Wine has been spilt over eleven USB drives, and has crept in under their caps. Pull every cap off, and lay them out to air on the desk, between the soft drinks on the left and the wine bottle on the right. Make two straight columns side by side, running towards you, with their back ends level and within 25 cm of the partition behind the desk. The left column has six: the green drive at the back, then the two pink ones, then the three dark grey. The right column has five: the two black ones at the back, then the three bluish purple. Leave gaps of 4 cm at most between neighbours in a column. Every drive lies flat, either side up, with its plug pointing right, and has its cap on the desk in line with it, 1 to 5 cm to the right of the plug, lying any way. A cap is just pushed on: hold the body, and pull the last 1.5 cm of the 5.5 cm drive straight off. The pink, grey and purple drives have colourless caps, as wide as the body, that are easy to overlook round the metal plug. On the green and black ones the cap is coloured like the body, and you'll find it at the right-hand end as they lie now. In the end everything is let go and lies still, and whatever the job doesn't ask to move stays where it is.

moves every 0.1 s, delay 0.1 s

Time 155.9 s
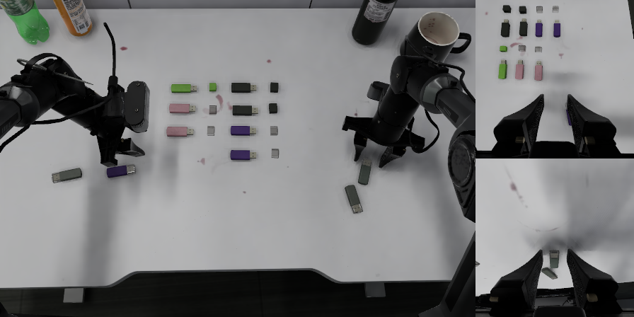C568 R564711338491597475595501470042 L459698341542591502503501400041

R498504503501500500491
R498503502501500500491
R498501501500500500486
R498500501500500500491
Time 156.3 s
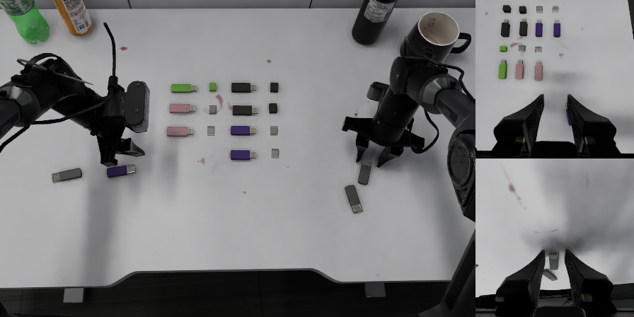C568 R564712339491597476595501470031 L459698341542591502503501400041

R498500501500500500481
R498500502500500500484
R498501502501500500492
R498501502501500500494
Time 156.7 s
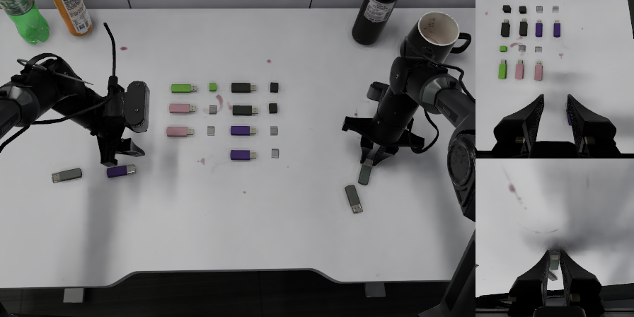C568 R564712339491597476595501470016 L459698341542591502503501400041

R498501502501500500494
R498500502500500500494
R498500501
R498500501
R498501502
R498501502
R498501502
R498501502
R498500502
R498500502
R498500502
R498500502
R499500502
R499500502
R499501502
R499488502502500500490
R499475502503500500490
R490469502504504500490
R481465502504507500490
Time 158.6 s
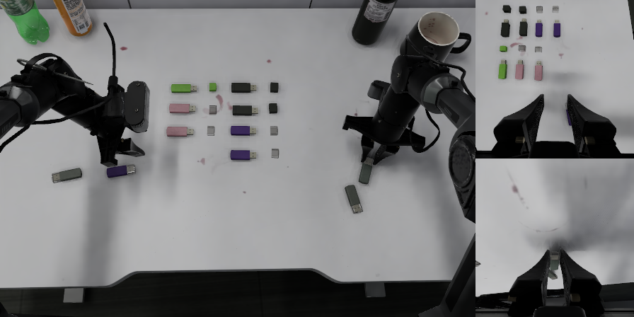C568 R564710339491597477595502469016 L459698341542591502503501400041

R467473502504512500490
R458481502504515500490
R462486503503513501490
R460489504503515502490
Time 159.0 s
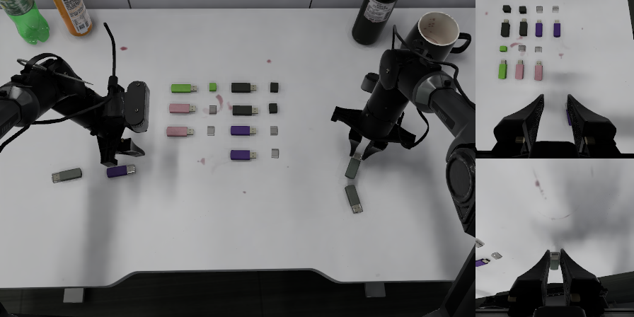C568 R555704339491598480591500459016 L459698341542591502503501400041

R457491505504516502490
R457491507505517502490
R454491508505518503490
R453491508504519504490
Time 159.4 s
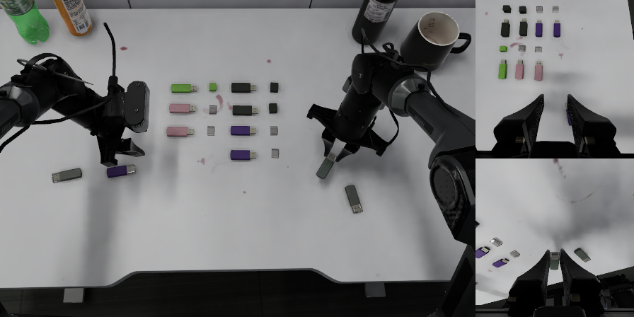C568 R544703338488598483584500445016 L459698341542591502503501400041

R457491507503517504490
R456493506502517505490
R454494506502518505490
R459494505502517505490
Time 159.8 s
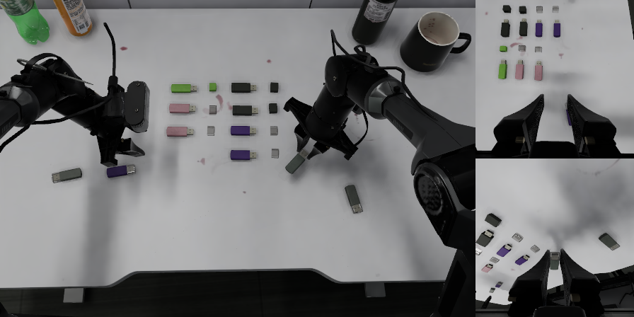C568 R531702339484598487572503431016 L459698341542591502503501400041

R457494505501517505490
R455494505500519506490
R460494505500516505490
R458493504500517506490
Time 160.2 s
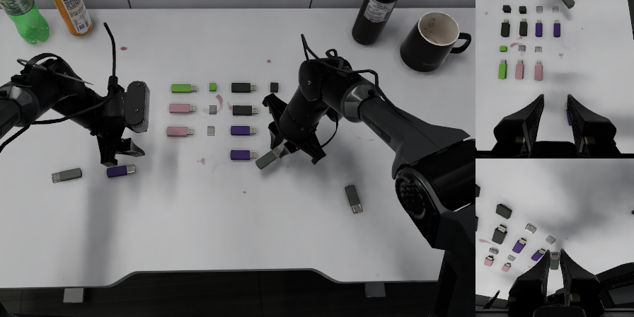C568 R519703340479597491558505419016 L459698341542591502503501400041

R456493504500518506490
R462493504500516506490
R460493504499517507490
R456493504498519507490
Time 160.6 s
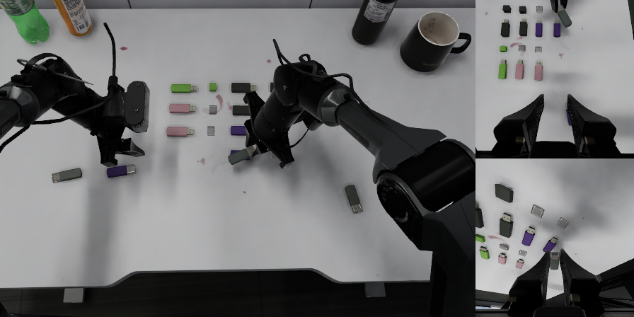C568 R507703340473596494541506409016 L459698341542591502503501400041

R463493504499515506490
R460492503498516507490
R457492503497518508490
R465492504498515507490
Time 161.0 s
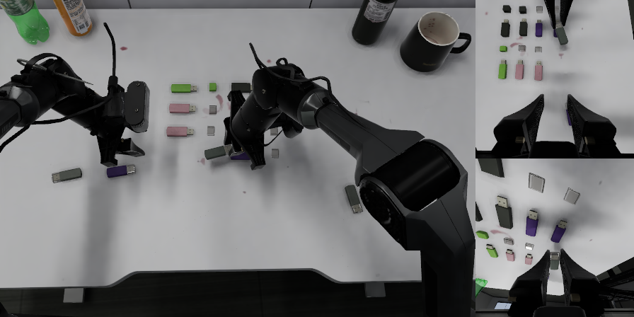C568 R498703341469595496526505404016 L459698341542591502503501400041

R463494502497515508490
R460495502496516509490
R461501503496516508490
R465506502497514508490
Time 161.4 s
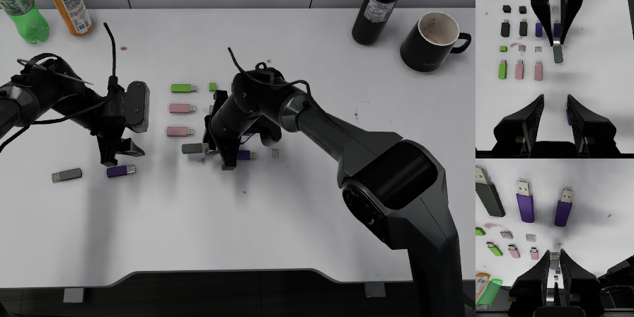C568 R487704341463593499509502400016 L459698341542591502503501400041

R477510501499509506490 L510510500
R486510502500505504490 L518518500
R492509502500502503490 L522523500
R495508500 L520521502
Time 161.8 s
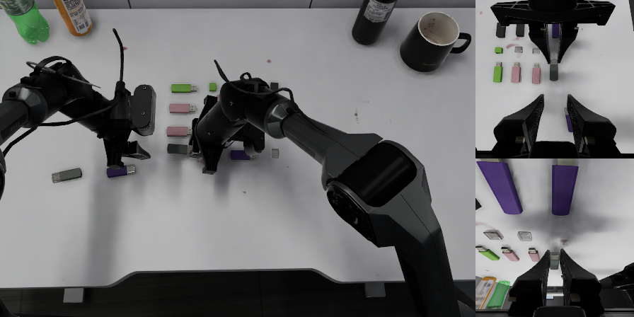C568 R481709342460591501499501400016 L462701340542591501502500400041

R495504499 L513513503
R496500499 L511509504
R496497499 L511507504
R496498499 L512507503
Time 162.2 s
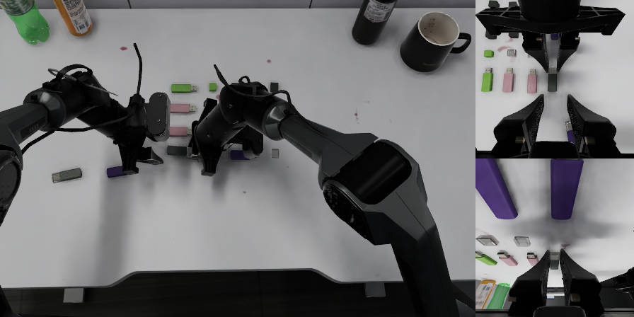C568 R481712342459591501499500400016 L467706340542591500502499400041

R496497498 L511505504
R497497498 L510504505
R497498499 L509504505
R497498499 L509503506503498500500
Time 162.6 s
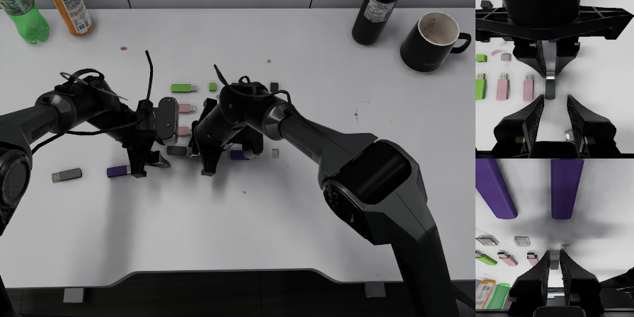C568 R481712342459591501499500400016 L470708339542591500501499400041

R497497499 L509502507503498500500
R497497498 L506501507502498500500
R497498498 L503501506
R497497498 L502499506
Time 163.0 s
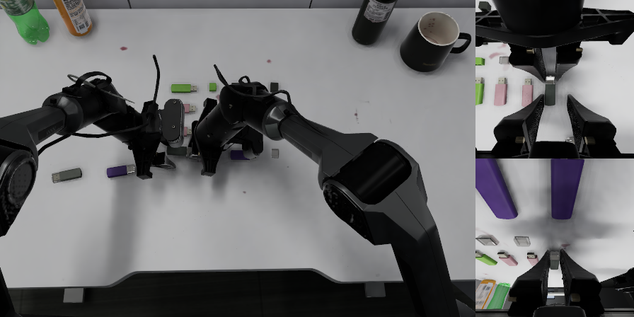C568 R481712342459591501499500400016 L472709339542591500501500400041

R497497498 L502498507
R497498498 L502498507
R497498498 L502498507
R497497499 L502498507
R497497499 L502498507
R497498498 L502498506
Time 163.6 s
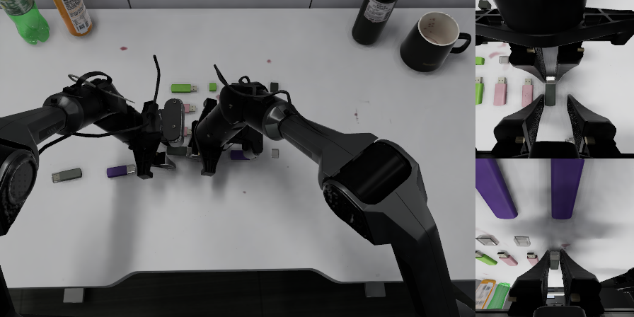C568 R481712342459591501499500400016 L472709339542591501502500400041

R497498498 L501499503
R497497498
R497497498
R497498499
R497498499 L501500502501500500487
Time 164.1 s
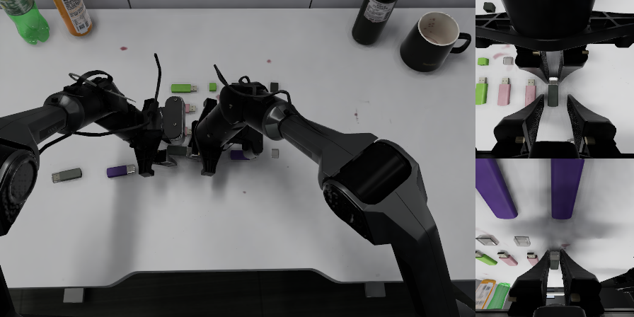C568 R481712342459591501499500400016 L472709340542591502503501400041

R497497498 L501501503501500500487
R497497498 L501501502500500500474
R497498498 L501500502500500500480
R497498499 L501500501500500500491
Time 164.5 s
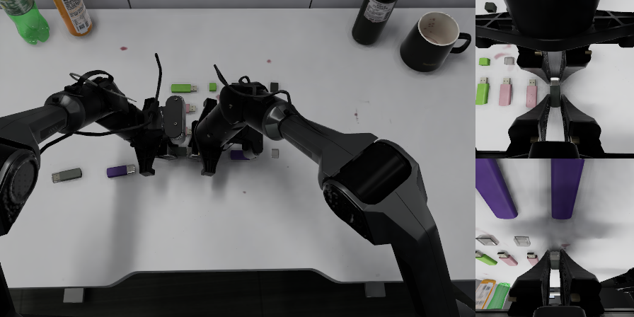C568 R481712342459591501499500400016 L472709341541591503503501400018

R497497499 L500500500500500500491
R497498498 L500500500500501500491
R499498498
R502498498
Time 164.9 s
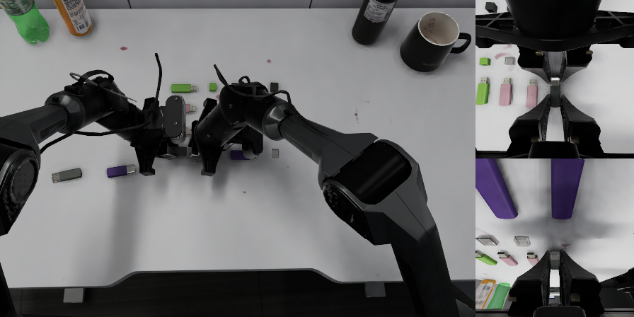C568 R481712342459591501499500400016 L472709341541591503503502400018

R505499498
R507500497
R510500497
R513500498
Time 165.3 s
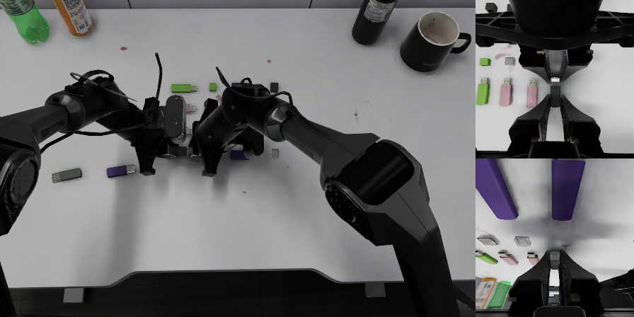C568 R481712342457590502499502400016 L473709341542591503503502400018

R517500498
R519500498 L498500499
R517500499 L497501500
R515500499 L496502499
